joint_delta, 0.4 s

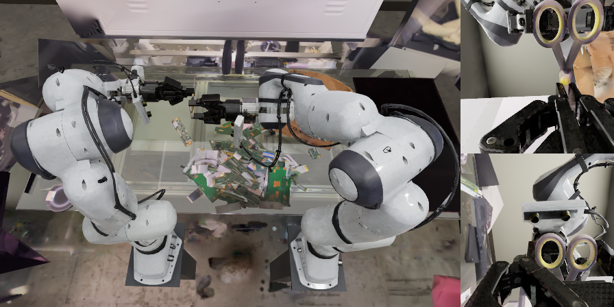R joints -1 -2 32 -141 115 110 -55, 381 166 358, -1 100 1, 0 -1 100, 69. L joints 8 3 11 -134 -77 77 47, 457 175 358, 0 -100 0, 0 0 -100, 9. Camera -179 24 1129, 46 1 -89, 2 -100 0

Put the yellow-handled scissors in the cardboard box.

R499495494496495495503460 L503504505505505493501542
